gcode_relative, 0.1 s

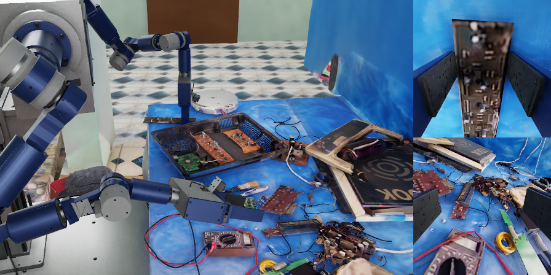R 399 -408 118, 94 -2 -34, 9 -95 29, 86. L 398 276 12, 0 0 -100, -24 -97 0, 49. Camera 120 -1101 704, 22 85 -48, 97 -25 1

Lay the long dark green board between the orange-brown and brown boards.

T1 G91 G1 X3.4 Y5.0 Z-0.7 A0.9 B2.3 C0.5 S86.0
T2 G91 G1 X-0.6 Y1.0 Z10.1 A0.2 B0.1 C0.0 S30.2
